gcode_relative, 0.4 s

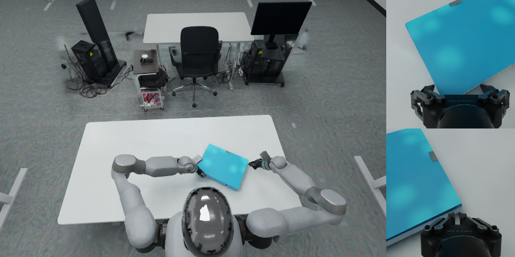R 479 -394 47, 41 29 -86, 58 -81 0, 10. L 449 -49 42, 24 -39 -89, -85 -52 -1, 102. Camera -89 40 1383, 56 -3 -83, -4 -100 0

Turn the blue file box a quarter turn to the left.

T1 G91 G1 X71.5 Y-32.4 Z1.8 A-1.0 B1.3 C-3.3 S10.8
T2 G91 G1 X-5.0 Y-50.3 Z0.8 A-1.7 B-1.3 C13.0 S101.7
